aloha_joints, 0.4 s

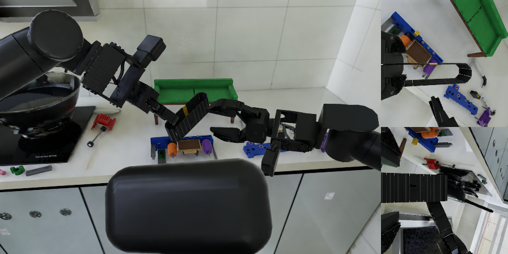R joints -86 -74 80 -114 20 -23 0, 494 -75 209, 45 88 -10, -23 23 95, 71. L joints -121 41 -85 -94 130 67 24, 501 33 216, 45 -49 -75, -75 -67 -2, 2. Camera -67 20 562, 83 -7 -55, -8 -100 0
[-2.107, 0.709, -1.475, -1.639, 2.275, 1.173, 0.420, 0.03, -1.494, -1.297, 1.389, -1.997, 0.357, -0.410, 0.001, 0.86]

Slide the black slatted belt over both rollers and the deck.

[-2.107, 0.709, -1.475, -1.639, 2.275, 1.173, 0.420, 0.00, -1.492, -1.214, 1.395, -1.970, 0.370, -0.370, 0.025, 0.86]
